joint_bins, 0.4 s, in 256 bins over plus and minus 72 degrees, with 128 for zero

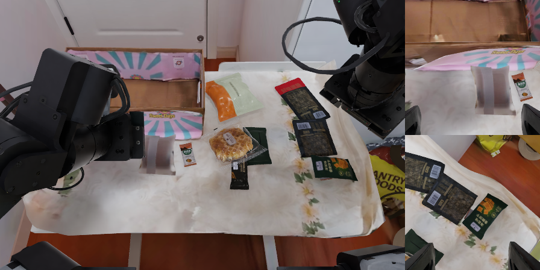R joints 10 73 67 -72 19 57, 248 -245 190, 25 -29 -92, -76 -65 0, 60. L joints -30 49 41 -45 -16 -24, 231 152 166, 63 -4 -78, -2 -100 4, 83. Camera -25 5 570, 52 0 -86, 0 -100 0

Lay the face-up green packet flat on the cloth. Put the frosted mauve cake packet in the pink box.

136 147 119 131 129 183 156 101 146 107 159 115 111 213
